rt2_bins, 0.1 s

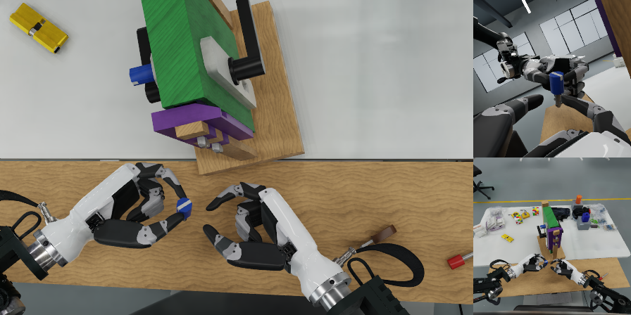R 283 21 156, 0 97 24, 90 11 -43, 20, tips -4 116 203, -4 156 209, -13 120 143, -34 125 144, -52 130 146. L 292 51 168, 1 -100 -1, 95 2 -31, 17, tips 11 117 205, 12 155 209, 20 119 144, 41 125 145, 59 131 146. Camera 317 -162 859, 6 22 -97, 12 -97 -21

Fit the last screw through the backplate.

0 128 128 128 128 128 128 189 128 128 128 128 128 128 128 128 128 128 128 128 128 128 128 128 127 129 127 130 129 255 128 128 128 128 128 128 128 128 128 128 128 128 128 128 128
